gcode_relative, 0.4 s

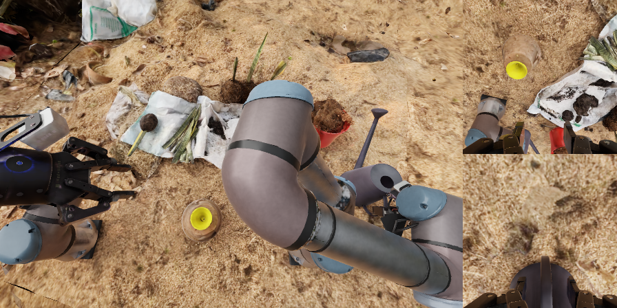R 119 -676 122, 21 -1 -98, 3 100 0, 52. L 128 48 442, 17 -53 -83, 95 31 0, 48. Camera 46 -163 788, 38 2 -93, 2 -100 -1

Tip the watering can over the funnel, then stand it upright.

T1 G91 G1 X0.0 Y-0.3 Z0.4 A0.0 B0.0 C0.0 S51.4
T2 G91 G1 X-0.1 Y0.0 Z-0.3 A0.0 B0.0 C0.0 S47.6
